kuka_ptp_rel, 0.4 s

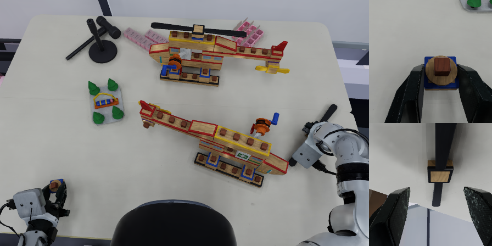R joints -45 -68 32 31 -63 -42 49, 328 -369 53, 35 -34 -87, 67 75 -2, 55. L joints 5 100 -82 -20 -79 -68 21, 178 318 55, 88 10 -46, 14 -99 7, 31. Camera 63 -5 700, 42 1 -91, 1 -100 0

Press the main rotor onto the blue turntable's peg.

R: GRIP(55.9)
L: PTP_REL {A1 -1.81, A2 2.27, A3 0.44, A4 -1.55, A5 6.38, A6 -0.70, A7 -8.37}
L: GRIP(0.0)
